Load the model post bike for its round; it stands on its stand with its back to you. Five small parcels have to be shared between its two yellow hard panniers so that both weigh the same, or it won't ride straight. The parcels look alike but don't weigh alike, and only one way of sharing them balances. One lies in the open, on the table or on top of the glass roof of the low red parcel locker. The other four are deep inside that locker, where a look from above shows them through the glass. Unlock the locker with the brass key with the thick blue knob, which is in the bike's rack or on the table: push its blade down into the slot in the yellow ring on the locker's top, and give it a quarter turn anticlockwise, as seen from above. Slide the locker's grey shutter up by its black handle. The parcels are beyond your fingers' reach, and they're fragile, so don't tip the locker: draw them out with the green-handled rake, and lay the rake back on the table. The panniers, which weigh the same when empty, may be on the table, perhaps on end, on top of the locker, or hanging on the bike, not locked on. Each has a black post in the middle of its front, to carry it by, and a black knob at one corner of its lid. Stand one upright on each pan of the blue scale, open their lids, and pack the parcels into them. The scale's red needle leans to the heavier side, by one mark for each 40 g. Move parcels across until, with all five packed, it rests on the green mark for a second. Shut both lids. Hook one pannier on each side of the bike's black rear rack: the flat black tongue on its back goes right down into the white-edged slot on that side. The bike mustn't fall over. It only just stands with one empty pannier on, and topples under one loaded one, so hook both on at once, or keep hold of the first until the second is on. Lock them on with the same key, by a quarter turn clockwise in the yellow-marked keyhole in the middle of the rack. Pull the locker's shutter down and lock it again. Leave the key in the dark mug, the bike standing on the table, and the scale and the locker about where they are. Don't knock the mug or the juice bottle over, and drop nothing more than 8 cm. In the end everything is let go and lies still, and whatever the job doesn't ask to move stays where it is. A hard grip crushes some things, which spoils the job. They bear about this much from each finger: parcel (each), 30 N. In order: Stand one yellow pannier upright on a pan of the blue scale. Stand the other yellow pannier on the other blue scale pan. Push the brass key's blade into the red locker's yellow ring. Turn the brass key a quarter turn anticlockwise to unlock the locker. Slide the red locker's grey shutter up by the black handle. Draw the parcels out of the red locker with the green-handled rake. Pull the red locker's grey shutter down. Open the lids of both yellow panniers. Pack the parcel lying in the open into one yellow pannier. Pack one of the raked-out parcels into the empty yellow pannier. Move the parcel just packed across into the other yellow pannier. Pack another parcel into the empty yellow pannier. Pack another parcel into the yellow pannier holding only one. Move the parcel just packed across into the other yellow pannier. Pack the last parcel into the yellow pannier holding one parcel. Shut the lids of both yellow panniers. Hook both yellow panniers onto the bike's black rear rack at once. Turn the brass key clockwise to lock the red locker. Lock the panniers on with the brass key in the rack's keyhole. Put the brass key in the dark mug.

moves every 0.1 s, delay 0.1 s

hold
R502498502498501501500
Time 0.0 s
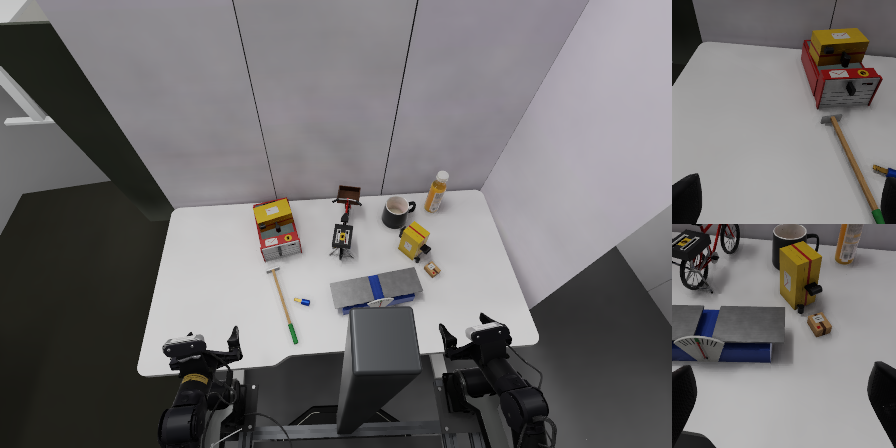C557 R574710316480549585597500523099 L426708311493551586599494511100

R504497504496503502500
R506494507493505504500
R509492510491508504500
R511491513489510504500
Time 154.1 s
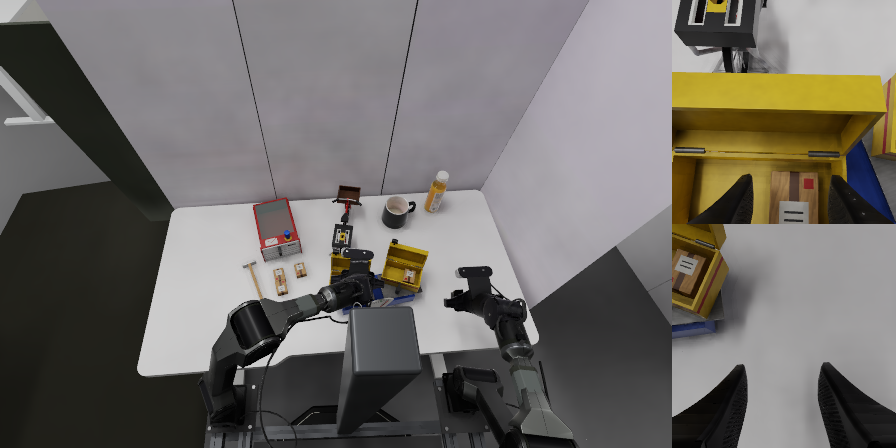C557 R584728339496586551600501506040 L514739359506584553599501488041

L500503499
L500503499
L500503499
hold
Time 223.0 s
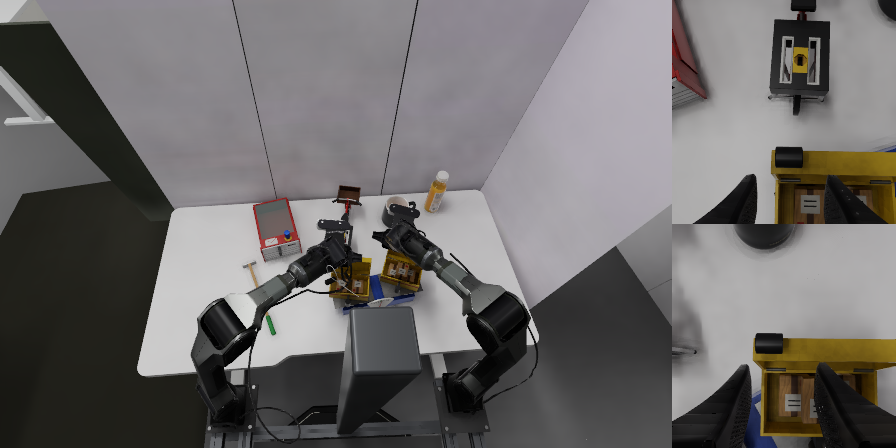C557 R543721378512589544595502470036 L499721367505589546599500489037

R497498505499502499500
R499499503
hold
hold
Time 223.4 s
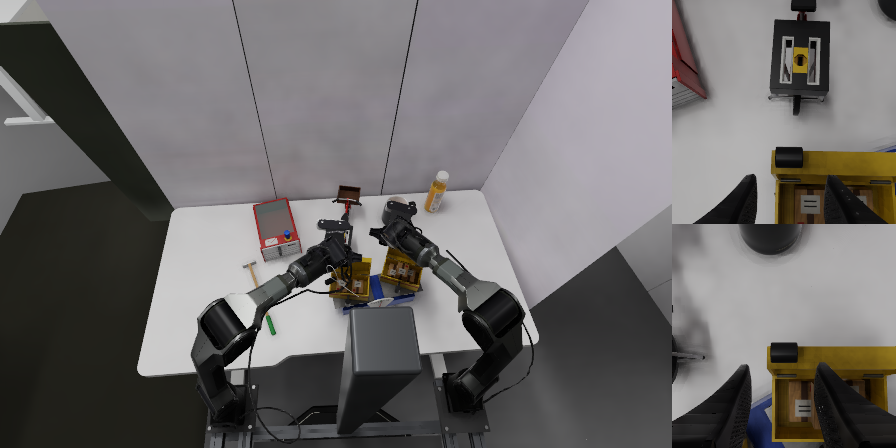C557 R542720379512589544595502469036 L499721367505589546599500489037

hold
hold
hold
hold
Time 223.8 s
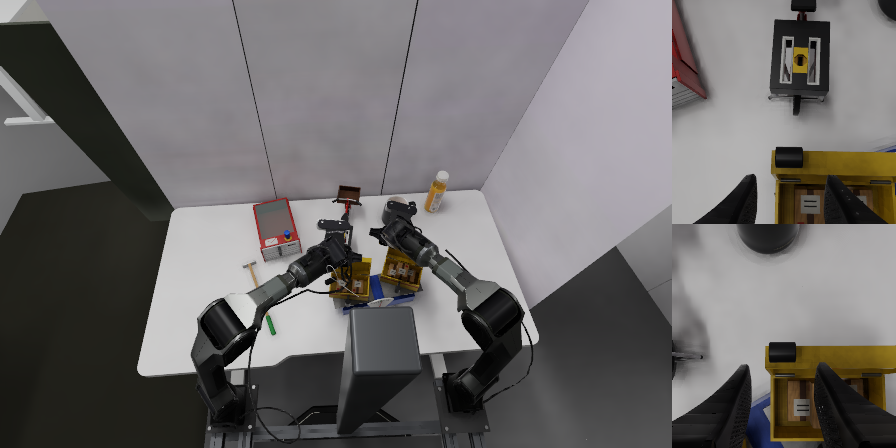C557 R542720379513589543595501468036 L499721367505589546599500489037

hold
hold
R501507504 L500507504
R502514508 L501515508
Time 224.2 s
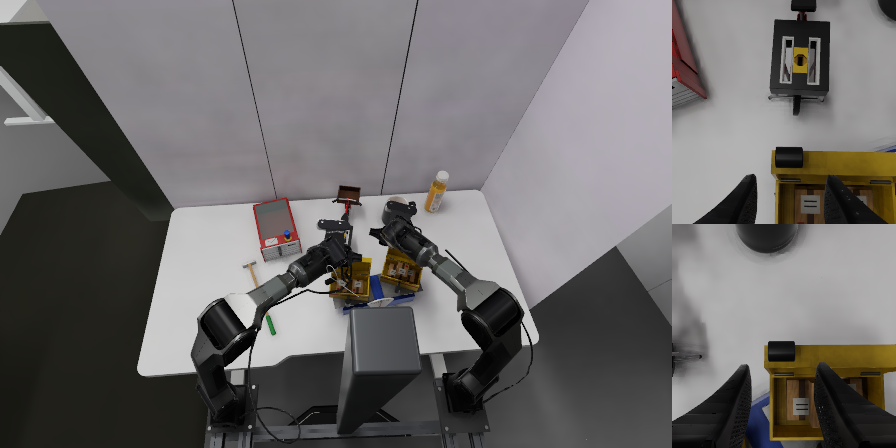C557 R542721379514589543595501468036 L499721367505589546599501489037

R503519510 L502520511
R504522512 L503523512
R505516509 L502517508
R504509506 L501510504
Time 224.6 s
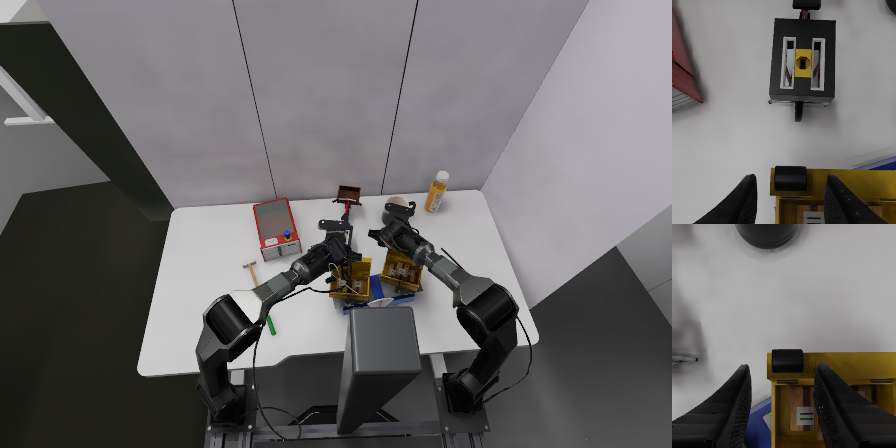C557 R542727381514590542595500468036 L499727371504589546599501489037

R503503503 L501504501
R503501502 L501502500
R503502502 L500502500
R503502502 L500502500
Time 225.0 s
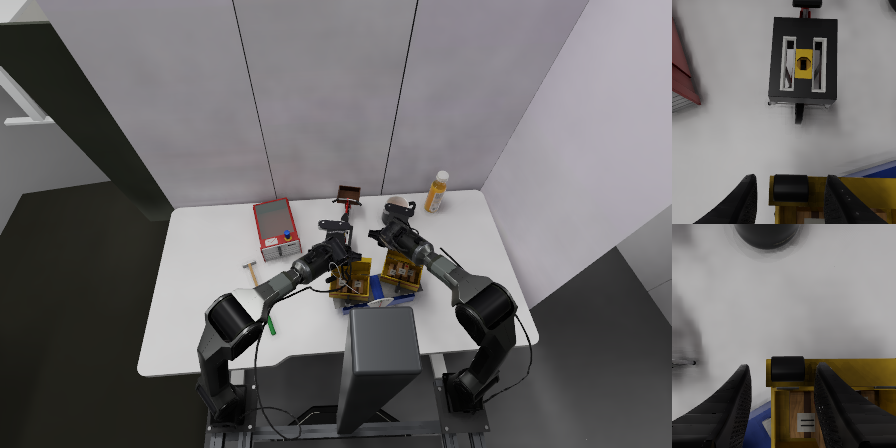C557 R542727382514590542595500469036 L499727371504589546599501489037

R502501502501500500495 L500502500500500499495
R501500501501500500495 L500501500500500499495
R501500501501500500490 L500500499500500500490
R500500500500500500490 L500499499500500500490
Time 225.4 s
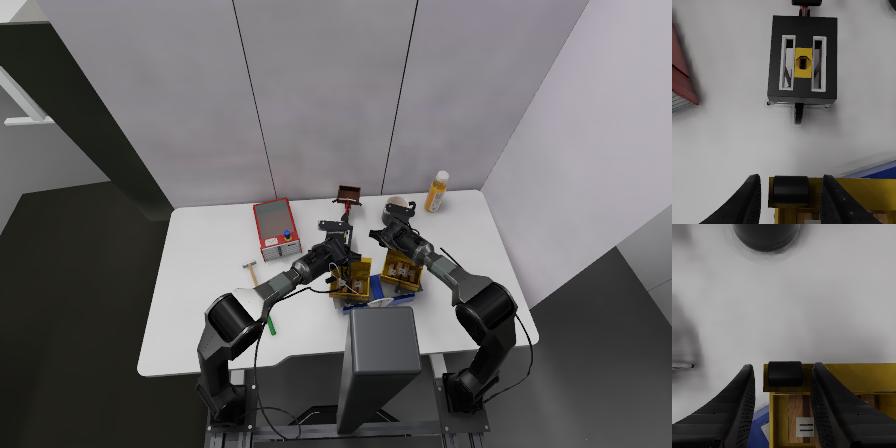C557 R543728382514589543595501469028 L499728371505589546599501488029

R500499500500500500490 L500499499500500500490
R500499500500500500490 L500499500500500500490
R500499500500500500490 L500499500500500500490
R500499500500500500491 L500499500500500500491
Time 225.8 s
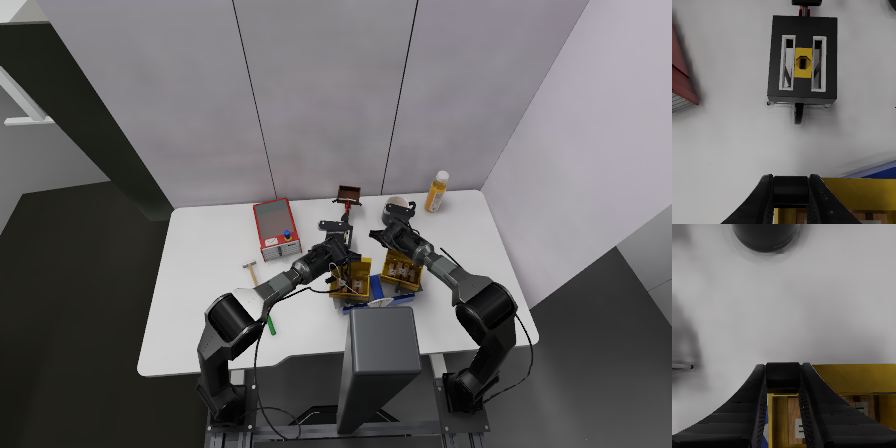C557 R543728382514589543595501468018 L499728371505589546599501488018

R500499500500500500495 L500499500500500500495
R500499500500500500495 L500499500500500500495
R498496494500500500495 L499496493500500500495
R495493487500500500505 L498493487500500500505
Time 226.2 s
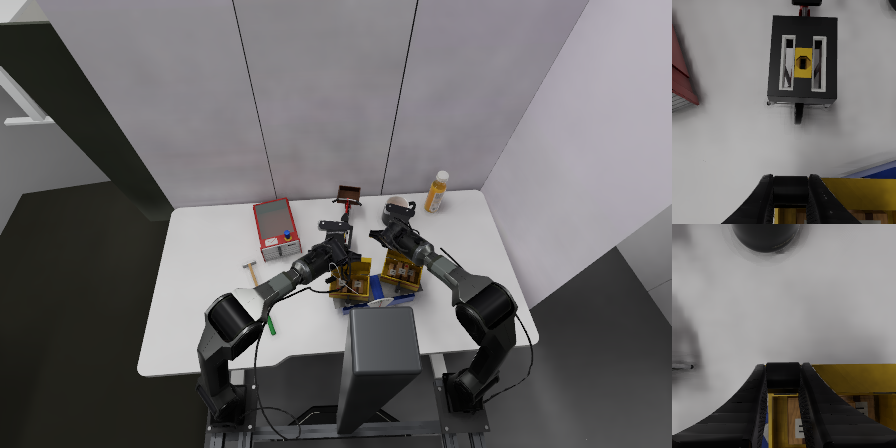C557 R543728382514589543595501468018 L499728371505589546599501489018

R494493481 L496494480
R492494477 L496494476
R492497476 L496496475
R492500476 L496498476
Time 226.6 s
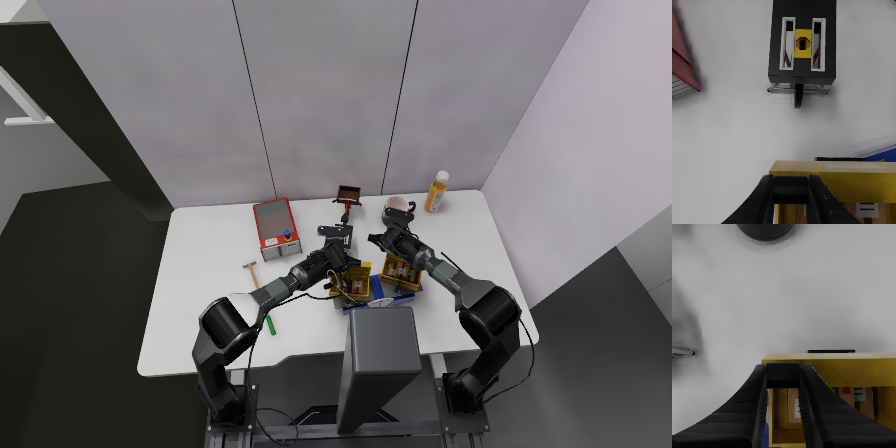C557 R541727376514589543595501468018 L498728365505589545599501489018

R493503477 L496501477
R493505478 L496503478
R493507479 L496506479
R494509480 L497508480
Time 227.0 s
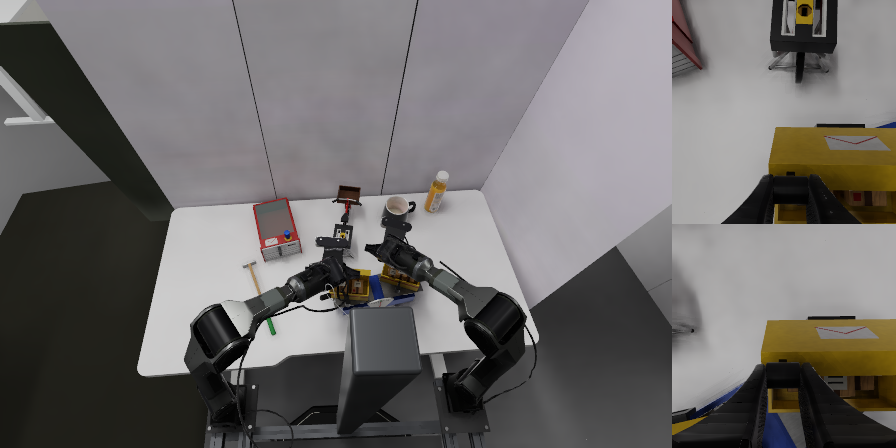C557 R538728369514589543595501468018 L497729357504589546599501489018

R494512481 L497510481
R495514482 L497512482
R495516483 L497514483
R496517485 L497516485
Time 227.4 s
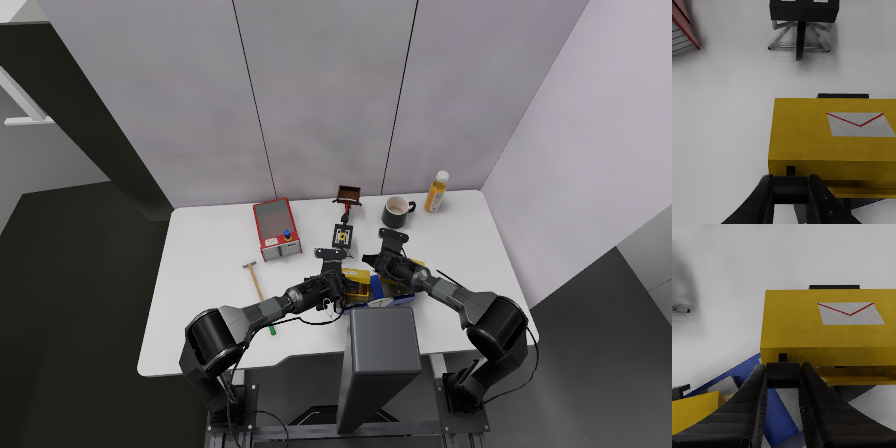C557 R536733363514589543595501468018 L496733351504589546599501489018

R496518487 L497518487500500500500
R497520488 L497519488
R497520491 L498519491
R497522492 L498519492
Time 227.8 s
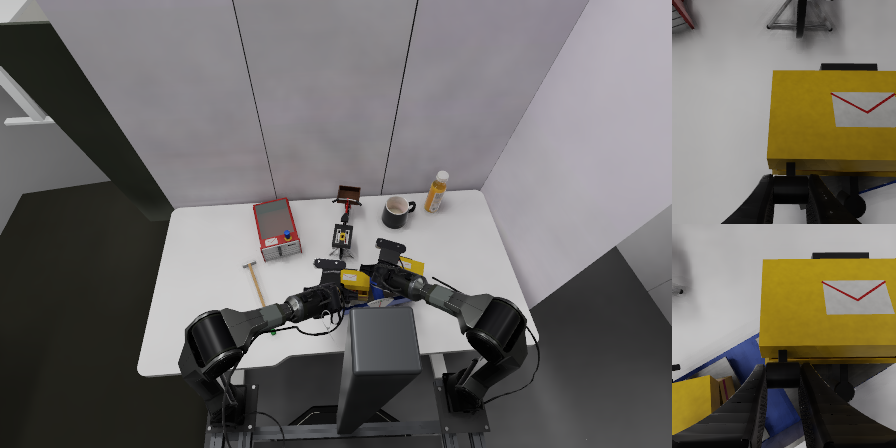C557 R535738359514589544595501469018 L496739347505589546599500488018

R498522494 L499519494
R499521496 L499520496
R500514498 L500515498
R500508499 L500510499
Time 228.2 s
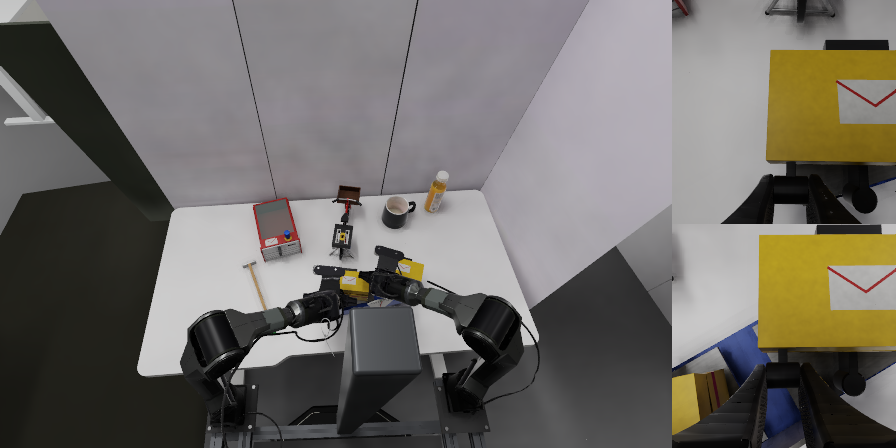C557 R535743358514589544595501468018 L495744346505588546599500488018

R500504499 L500505499
R500504499 L500504499
R500504499499500499515 L500503499500499501515
R500504499499500499515 L500503499500499501515
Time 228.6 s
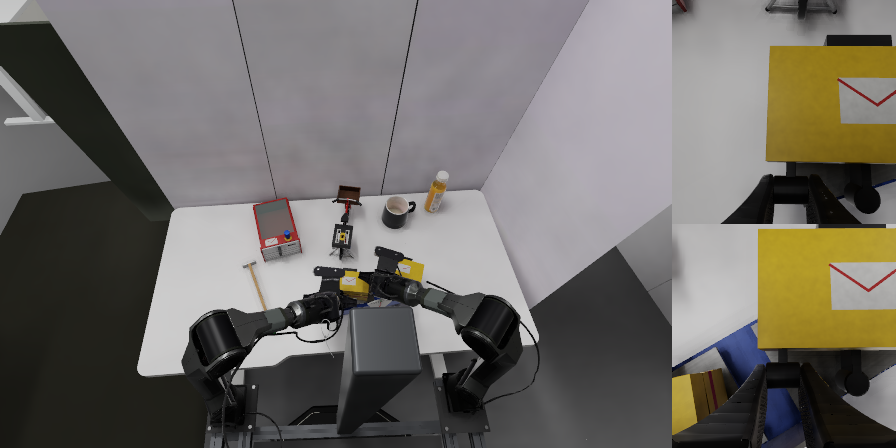C557 R535744358514589544595501468022 L495744346505588547599500489022

R500503499499500499509 L500503499500500501510
L500502499
hold
hold
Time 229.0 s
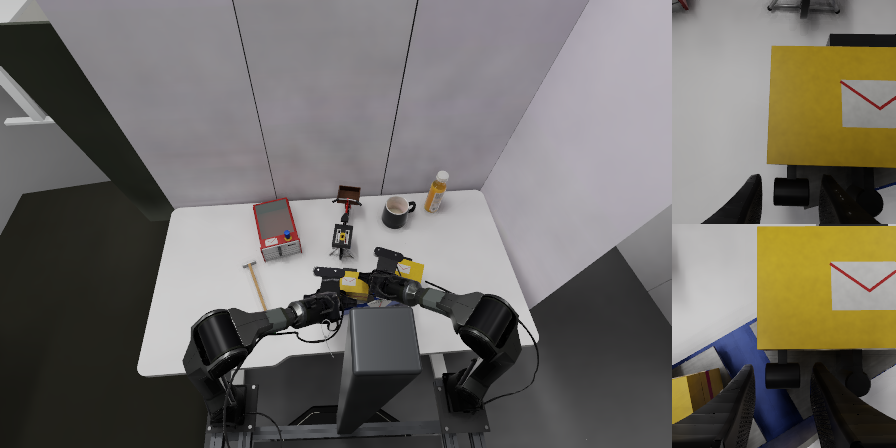C557 R535745358514589543595500468031 L495745346504588547599501490031

R499491497 L499492495
R497482493 L499482492
R497476492 L499477491
R497473490 L498473492
R499481493 L500478495
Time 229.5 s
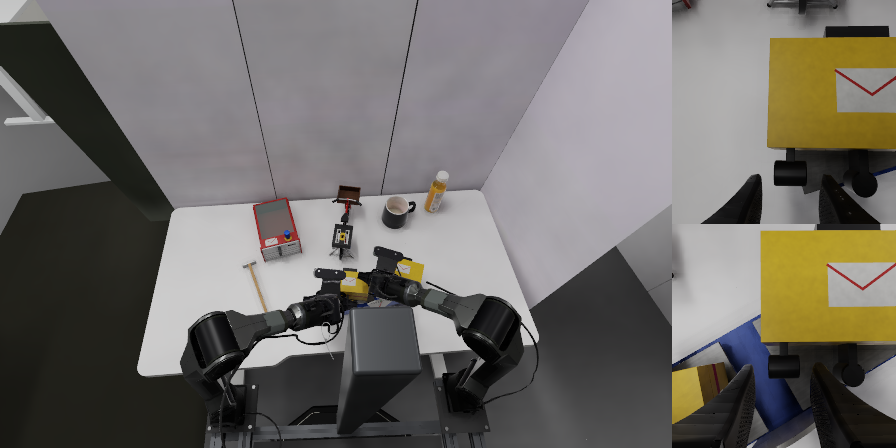C557 R534740356515589544595500468031 L495741343503589546599502489031

R500489495 L501485498
R500494497 L502490500
R499495498 L502491500
R499495498 L502491501
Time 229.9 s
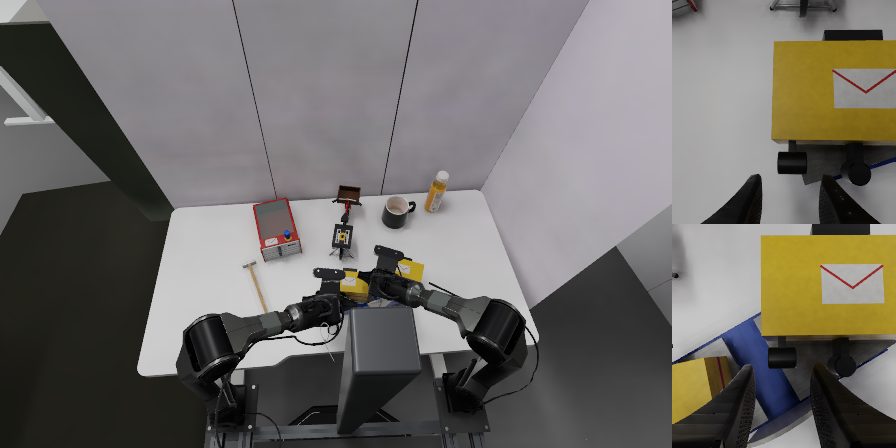C557 R534738356515589543595500468031 L495740343503589546599503489031

R499494498 L502491501
R500495498 L502493501
R500497499 L501496500
hold
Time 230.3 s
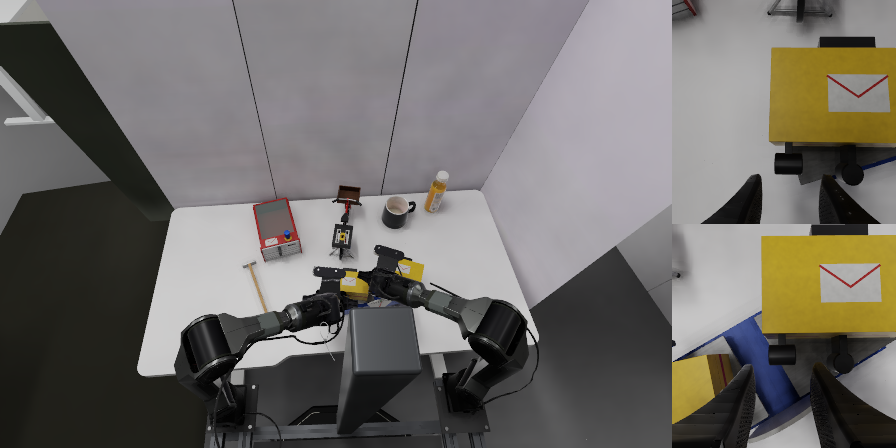C557 R534737355515589543595500467031 L496738343504588547599501489031

hold
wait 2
R509499488
R518498478501500500500
R519500477
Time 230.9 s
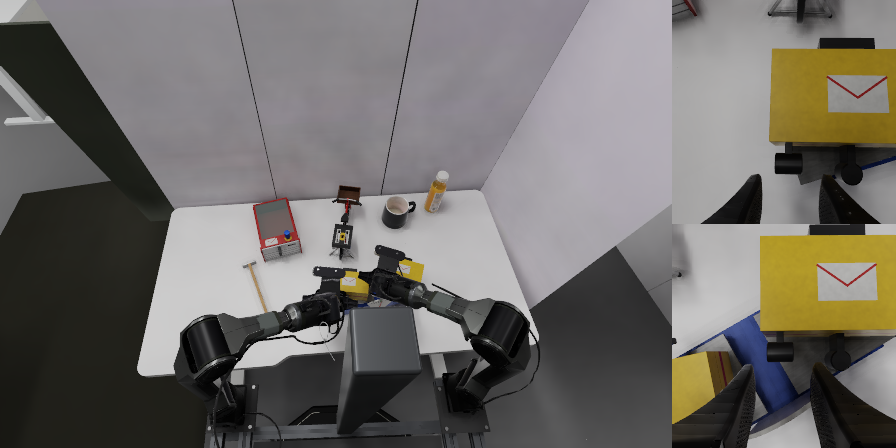C557 R536736352514589544595501469031 L495738343504588547599501489031

R520507482502501499500
R520511487503501498500
R519513490504500498500
R516512493504499499500
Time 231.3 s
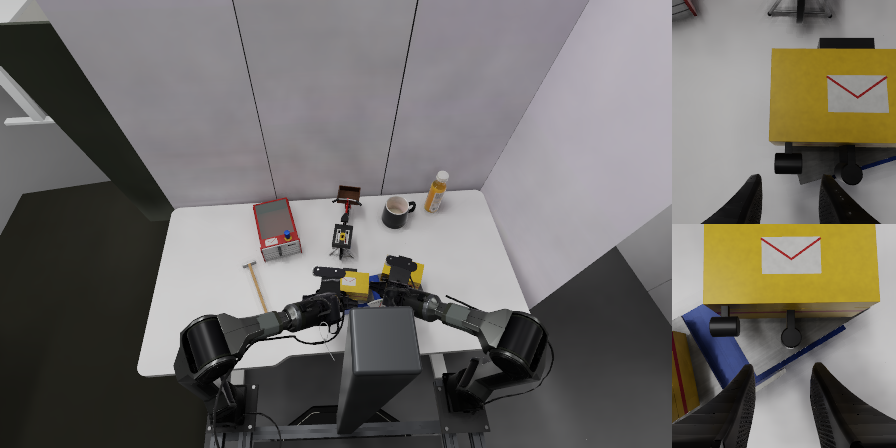C557 R543738347517588545594499467031 L495738343504588547599501489031

R509508497503499500500
R503507503
R500506507
R500507509502499500500
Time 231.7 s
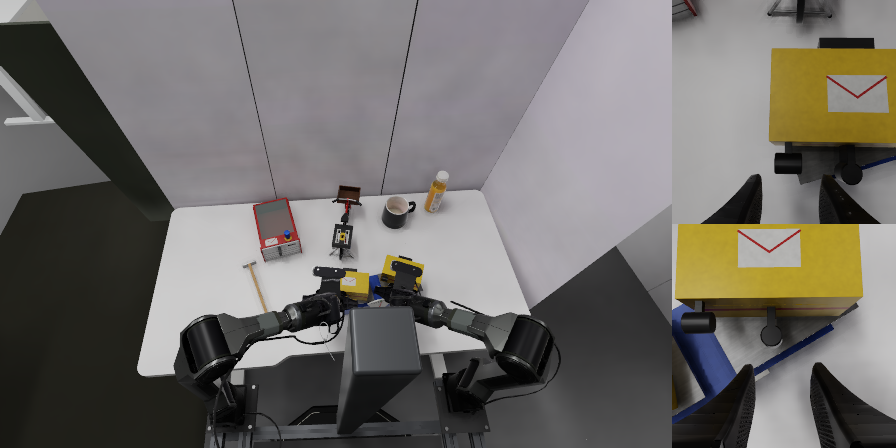C557 R545739346515587547595501468031 L495738343504588547599501489031

R500509509
R501510510
R501511509501500499500
R502510508
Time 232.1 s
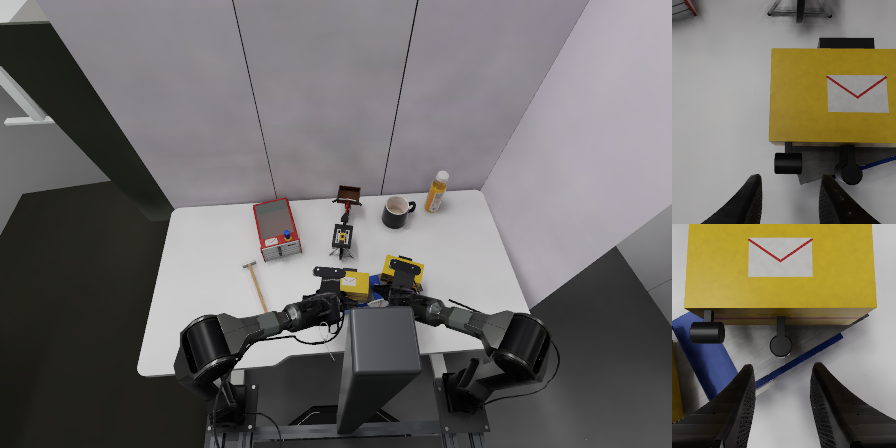C557 R544741349515586548595501469031 L495738343504588547599501489031

R501507506
R502506504
R502505502
R501505502
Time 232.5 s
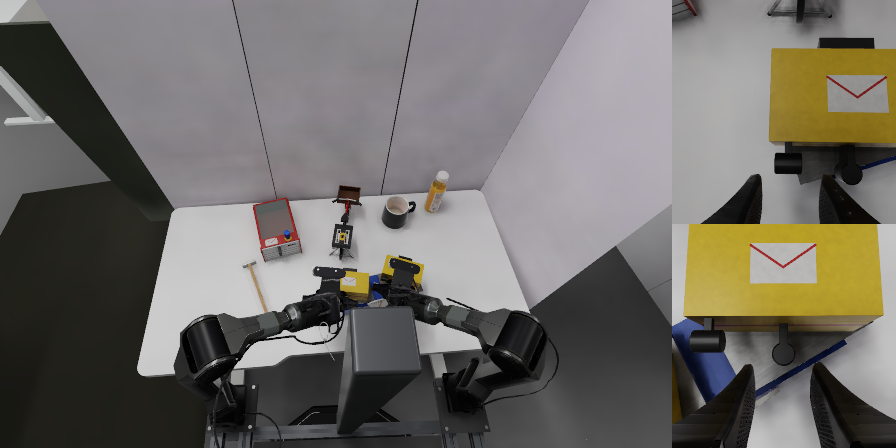C557 R544741350515586549595502469031 L495738343504588547599501489031

R501505502
R501505502
R501504501
R501503500
R502502500
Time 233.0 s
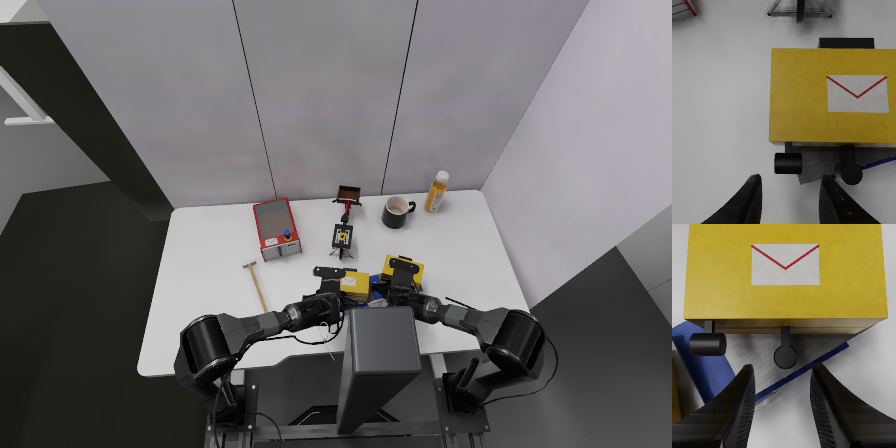C557 R544742350515586549595501469031 L495738343504588547599501489031

R501502500
hold
hold
hold
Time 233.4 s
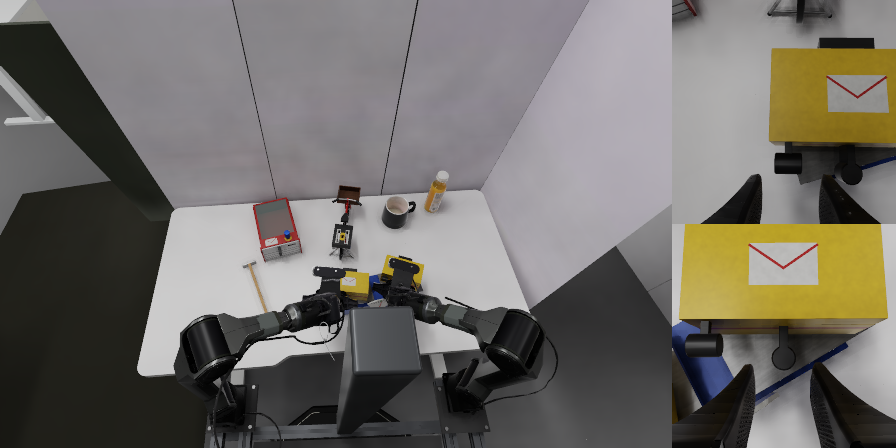C557 R544743350515586549595501469031 L495738343504588547599501489031

hold
R501506502
R502512504
R503517507
R502519508501501500500
R502519508
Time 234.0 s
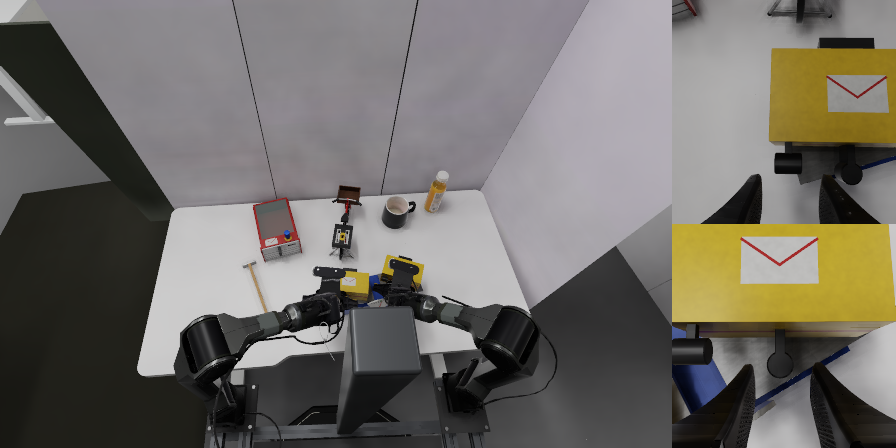C557 R545748352515586549595501469031 L495738343504588547599501489031

R502518507
R502511505
R501505503
hold
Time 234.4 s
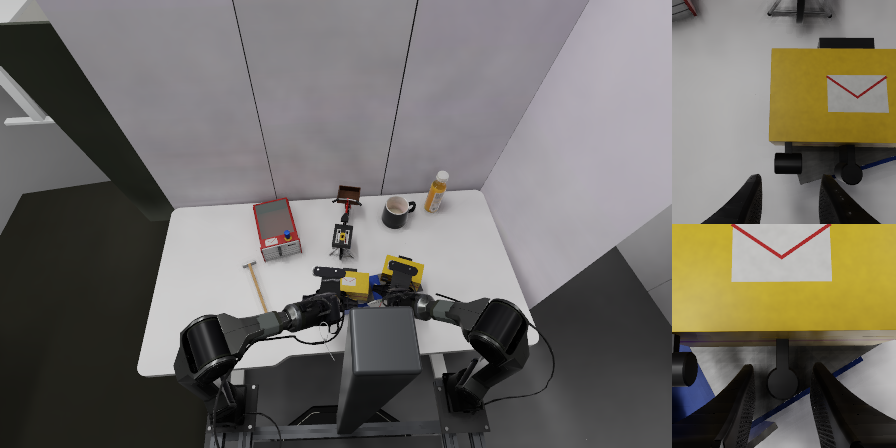C557 R546752354516586549595501468031 L495738343504588547599501489031

hold
hold
hold
R500500500500500499469
R500500500500500500468
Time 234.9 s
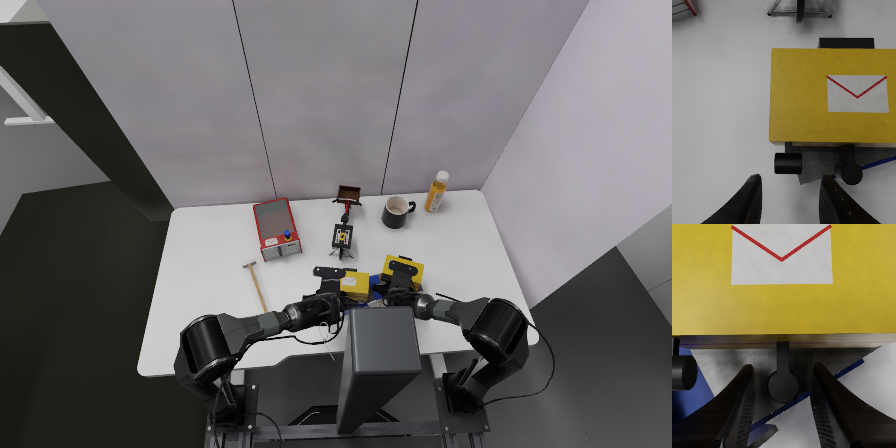C557 R546752354516586549595501468018 L495738343504588547599501489031

R500499500500500500483
R500499500500500500485
R500499500500500500485
R500499500500500500485
R500488500 L504502499500496500500
R500477500 L508504498501491500500
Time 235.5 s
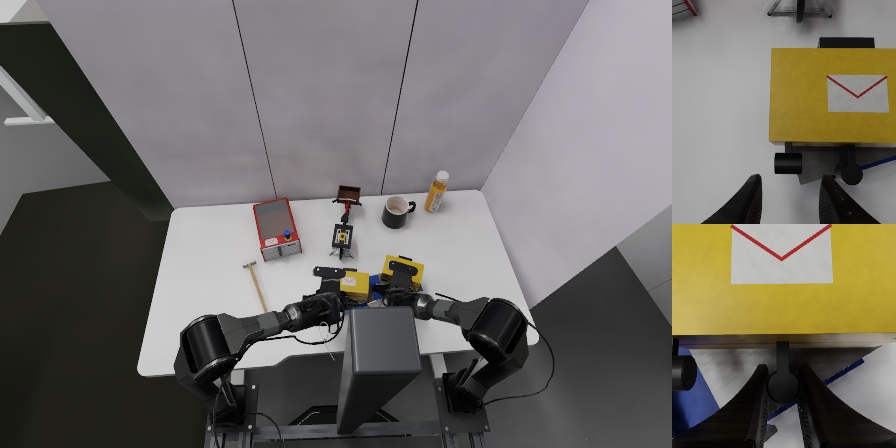C557 R546752354516586549595501468016 L496737342505588547599501489031

R500467501500498500490 L513508496501485500500
R500461503500497500490 L514513496502481501500
R499469508501490500490 L515516496502479502500
R498475515502483500490 L515517496503479502500
